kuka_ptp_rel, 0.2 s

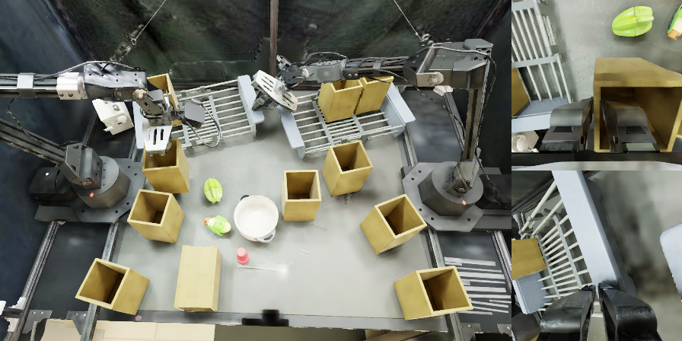R joints -31 25 4 24 25 51, 252 54 95, 14 62 -77, -13 -76 -64, 2. L joints 14 -26 41 2 78 7, 61 277 161, 0 1 -100, -99 -15 0, 6. Camera -380 9 831, 49 4 -87, 4 -100 -3

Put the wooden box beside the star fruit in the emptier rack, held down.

R: PTP_REL {A1 -0.04, A2 -0.06, A3 0.20, A4 0.28, A5 -0.30, A6 -0.05}
R: GRIP(2.5)
L: PTP_REL {A1 0.13, A2 -0.77, A3 -9.34, A4 0.33, A5 10.26, A6 1.58}
L: GRIP(0.0)
